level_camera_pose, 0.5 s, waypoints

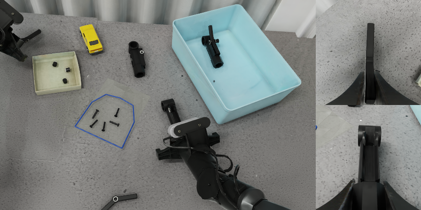R 127 686 325, -23 58 78, 95 -4 31, 30. L -322 670 573, 21 80 56, 77 22 -60, 9. Camera 714, 9 86 51, 99 -11 0
R532672331477558578595496531030 L420667393521580556577522440009

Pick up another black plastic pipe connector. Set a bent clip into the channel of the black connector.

R523658343449567554561484578000 L447645386538574556560526424000
